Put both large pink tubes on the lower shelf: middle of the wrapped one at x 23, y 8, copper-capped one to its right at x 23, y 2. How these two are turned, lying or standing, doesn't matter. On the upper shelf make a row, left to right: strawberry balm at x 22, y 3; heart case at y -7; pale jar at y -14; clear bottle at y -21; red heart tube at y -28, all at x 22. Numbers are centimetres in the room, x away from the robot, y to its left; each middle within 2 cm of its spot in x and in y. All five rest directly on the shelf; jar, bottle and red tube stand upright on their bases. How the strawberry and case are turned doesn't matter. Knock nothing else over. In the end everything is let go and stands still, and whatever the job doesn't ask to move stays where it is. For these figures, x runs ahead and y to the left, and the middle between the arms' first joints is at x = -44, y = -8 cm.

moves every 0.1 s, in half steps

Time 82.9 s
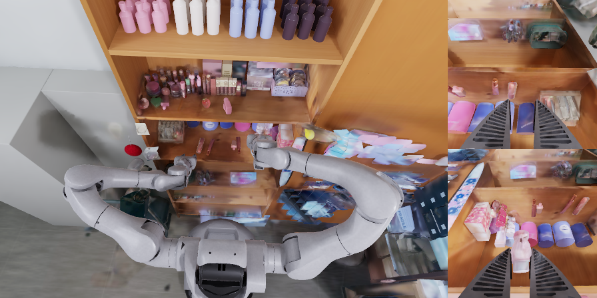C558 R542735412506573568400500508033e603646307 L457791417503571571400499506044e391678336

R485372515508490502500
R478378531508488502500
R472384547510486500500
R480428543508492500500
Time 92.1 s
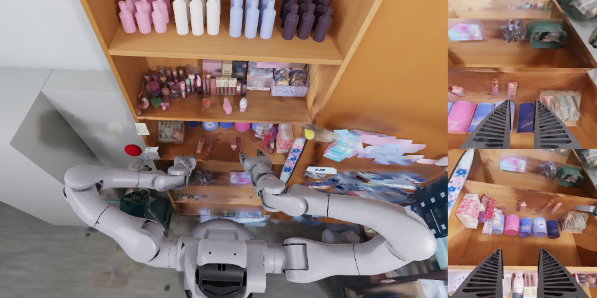C558 R532728386492561579400500490064e618658292 L457791417503571571400499506044e391678336

R496502534498500504500e499504520
R495508570494498508500e500514540
R505522604493500510500e503526558
R524550625489502511500e504536572
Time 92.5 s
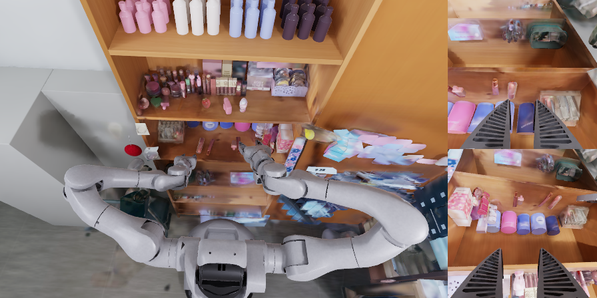C558 R532730402488562578401494489064e618662299 L457791417503571571400499506044e391678336

R549586636486504509500e504548576
R577622636484508503500e504558576
R600654623482508497500e502566574
R615678598480508493500e503570564
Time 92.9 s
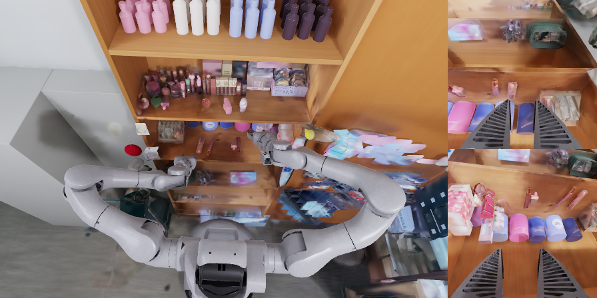C558 R547752429490568573401492493064e619673313 L457791417503571571400499506044e391678336

R622686568480508491500e503570552
R614676540481506489500e502564540
R595644517483504489500e501550530
R560592503488502493500e499532518
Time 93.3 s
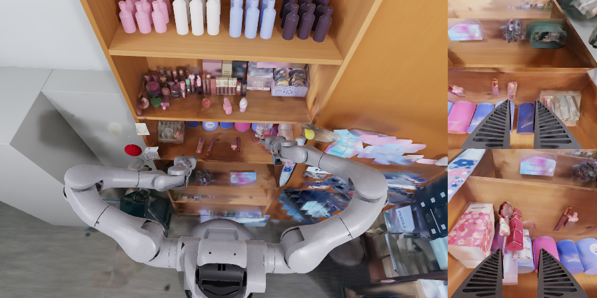C558 R567781437497576565400499497064e620683320 L457791417503571571400499506044e391678336

R528542501494502496500e500514508
R510514502
R504502504
R504498504
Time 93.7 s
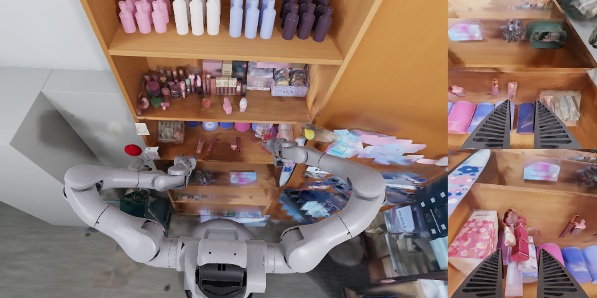C558 R569785436498577564400499497064e619685321 L457791417503571571400499506044e391678336

R502498504
R502498506
R502498504
R502498504
R502498504
R502498504
R502498504
R502498504
R500498504
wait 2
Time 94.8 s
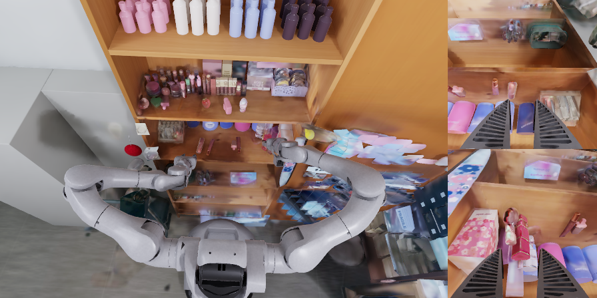C558 R569784437498577564400500497064e619685321 L457791417503571571400499506044e391678336

hold
R500506510500500500495
R499514520500500500495
R499514518
R497516518
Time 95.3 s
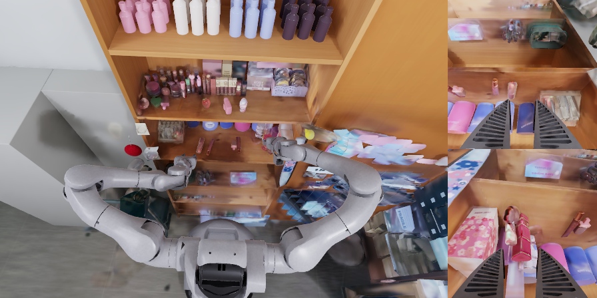C558 R569786440498577564400500497059e618686324 L457791417503571571400499506044e391678336

R497516520502500502500
R497520522
R499518522
R497518522
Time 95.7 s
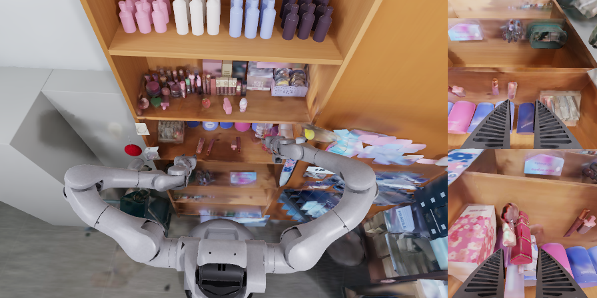C558 R569790444498577564400499497059e616687327 L457791417503571571400499506044e391678336

R497520520
R497518518
R499514514
R499514512
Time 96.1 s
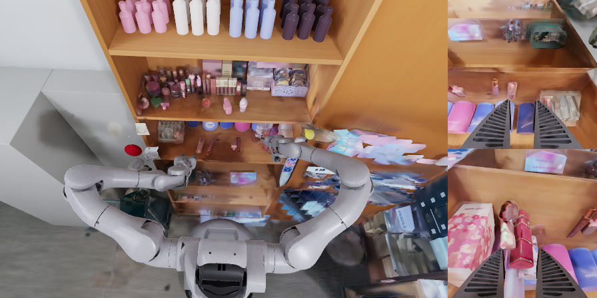C558 R569793447498577564400500497059e615689330 L457791417503571571400499506044e391678336

R499514512
R496510508
R496504506
R498502506
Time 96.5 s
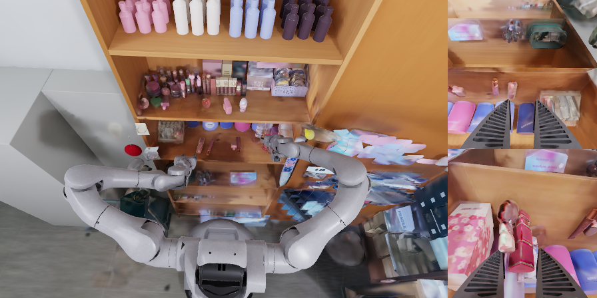C558 R569795449498577564400500497059e614690332 L457791417503571571400499506044e391678336

R498502504
hold
R496500500502500500495
R496498502502500500495
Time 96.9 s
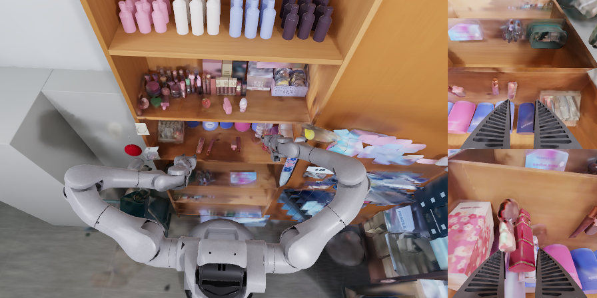C558 R569795449498576565400500498056e614690332 L457791417503571571400499506044e391678336

R496500498500500500491
R496502496500500502491
R494502496500500502491
R494502496500500500491
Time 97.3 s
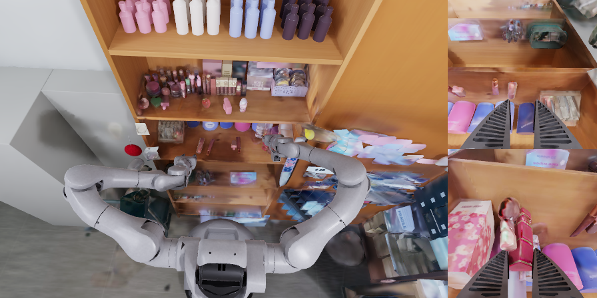C558 R569794450499576565400500498042e614690332 L457791417503571571400499506044e391678336

R494504494498498500491
R492504494498498502491
R492502494500498502495
R496502496500500500495
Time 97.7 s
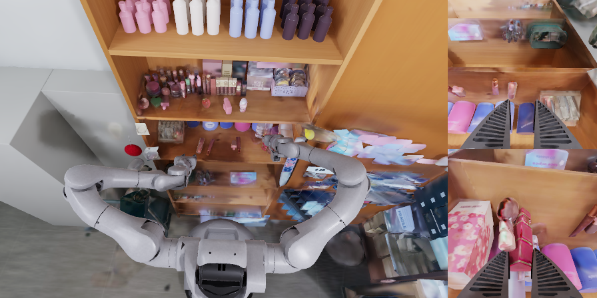C558 R569795450498576565400500498040e614690332 L457791417503571571400499506044e391678336

R494494494500500500495
R490484495498500500506
R484470495
R480458497
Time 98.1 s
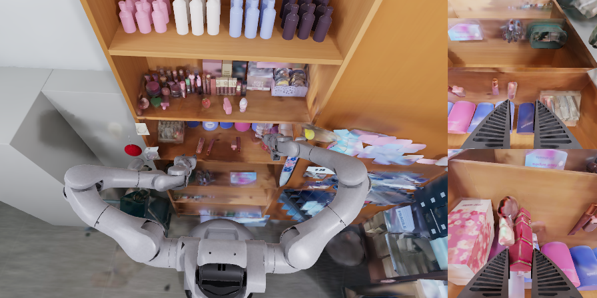C558 R568791449499576565400500498040e613689332 L457791417503571571400499506044e391678336

R484470497
R490488496
R492498494
R492500494
R494498494
R494498494
R494500494
R494500494
R494500496
R494500494
R494500494
R494500496
R494500496
R494500494
R494500494
R494500496
R494500496
R494500494
R494500494
R494500496
R494500496
R494500496
R494500496
R494500494
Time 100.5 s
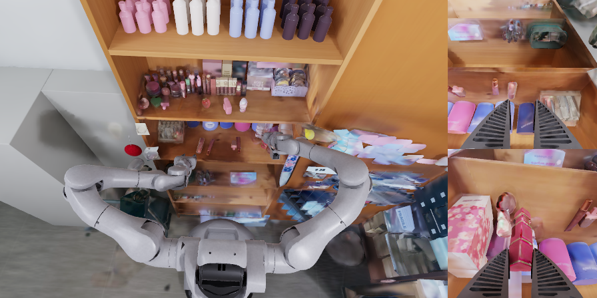C558 R567789449499576565400500498040e613687331 L457791417503571571400499506044e391678336

R496500496
R496500498
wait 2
R493488484502502502500
R488478469
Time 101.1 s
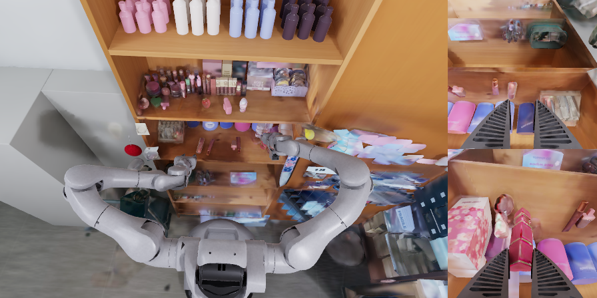C558 R566787447499576565400500498040e614686330 L457791417503571571400499506044e391678336

R481458447504506502500
R476446429504510500500
R470430423506512500500
R470422423506512502500
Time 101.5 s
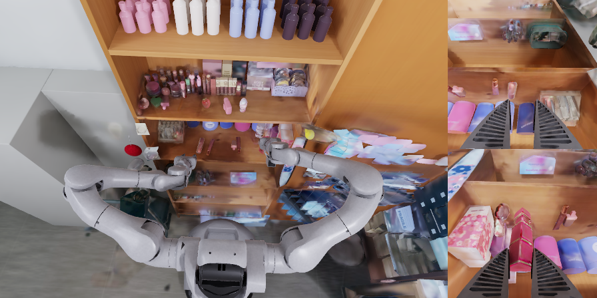C558 R561776433504574567400500505040e618683323 L457791417503571571400499506044e391678336

R472414427506510502500
R477408433506508502500
R479398441506508500500
R481390449506508500500
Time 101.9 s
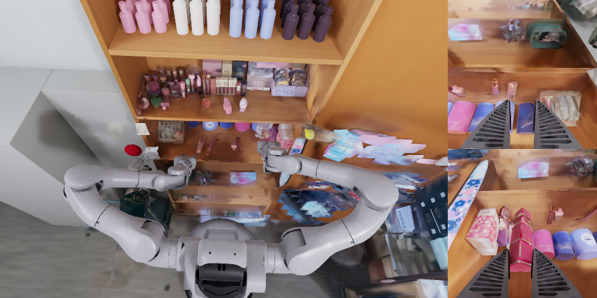C558 R557759419509573568401500512040e620677315 L457791417503571571400499506044e391678336

R486386461504506500500
R490384464504504500500
R497382474e490440456
R501384480504502500500e486432455
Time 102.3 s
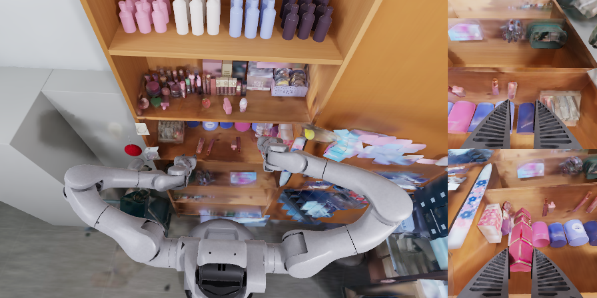C558 R555738411510573568401500515040e619668309 L457791417503571571400499506044e391678336

R510372494506504498500
R510372498
R510374505
R513378511500502500500e468438470
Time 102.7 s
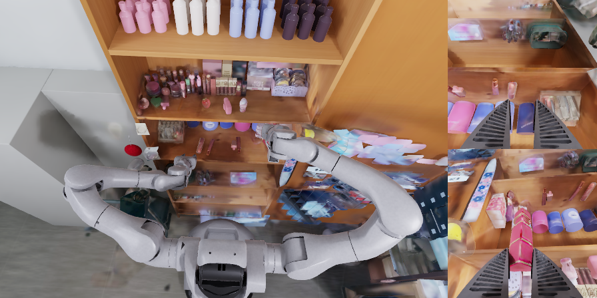C558 R556715410511572568401500516040e615658304 L457791417503571571400499506044e391678336

R516386531498500500500e459436482
R521386551500498498500
R516432545
R510474536498498500500
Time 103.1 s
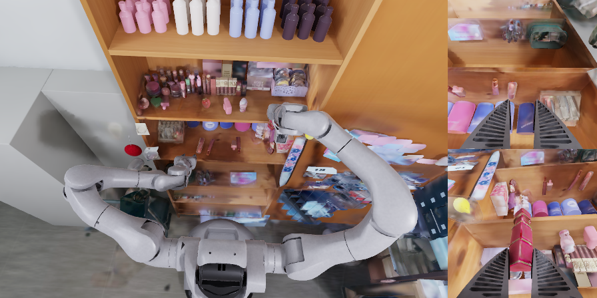C558 R558697417511573568401501514040e608649304 L457791417503571571400499506044e391678336

R505492530e482486509
R508490532498498500500e480484509
R512488531498498500500
R512488531
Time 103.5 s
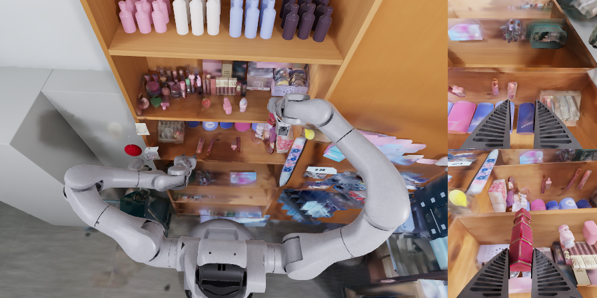C558 R559695423508574567401500512040e605648307 L457791417503571571400499506044e391678336

R512492531498498498500
R507492526
R509498528500498500500
R508502532500498500500
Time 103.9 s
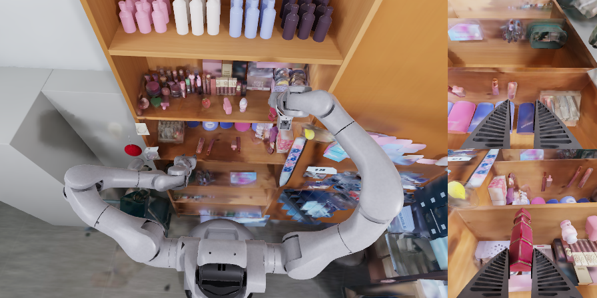C558 R560694428507575566401501510040e603648311 L457791417503571571400499506044e391678336

R510504532498498500500
R508504532
R510504534498498500500
R510506532
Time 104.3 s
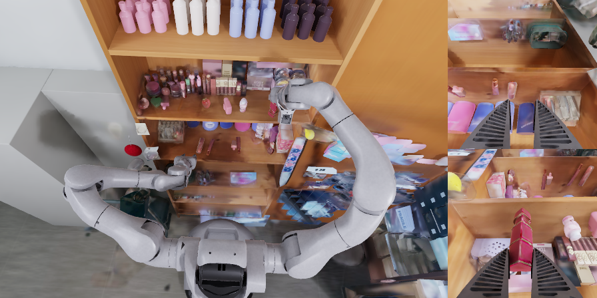C558 R560695434506575565400500508040e601649316 L457791417503571571400499506044e391678336

R509506528498498498500
R507504524
R507506520
R507510518
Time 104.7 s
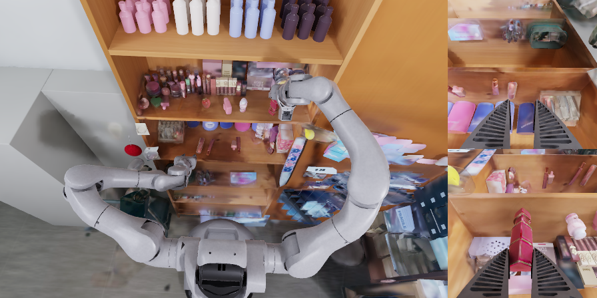C558 R561696437506576565400501507040e599650319 L457791417503571571400499506044e391678336

R505510518500498500500
R505508518
R507508514
R507508512
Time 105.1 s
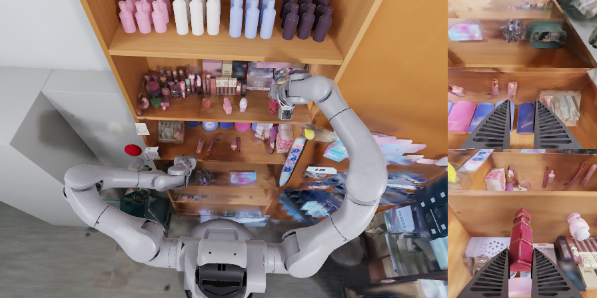C558 R561698440505576564400501506040e599651321 L457791417503571571400499506044e391678336

R507506512
R507504514
R505502512
R504504510
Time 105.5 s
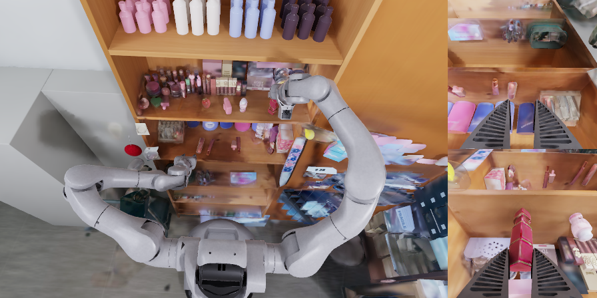C558 R561699441505577564400501506040e599652322 L457791417503571571400499506044e391678336

R504504510
R506504510
R504504508
R504504508
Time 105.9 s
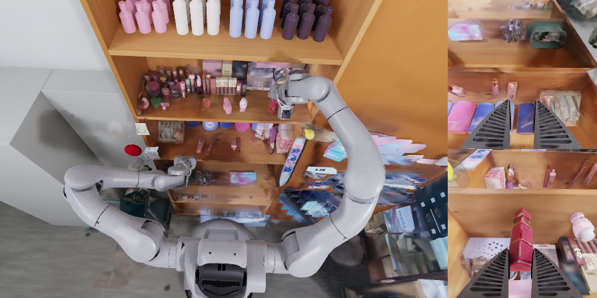C558 R561700442505576564400501506040e599652322 L457791417503571571400499506044e391678336

R504506508
R504508508
R504508508
R502508506
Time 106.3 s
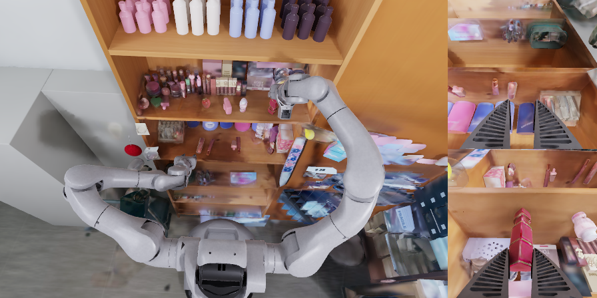C558 R562701443505576565400501506040e599652323 L457791417503571571400499506044e391678336

R502508506
R502508506
R504506504
R504504504
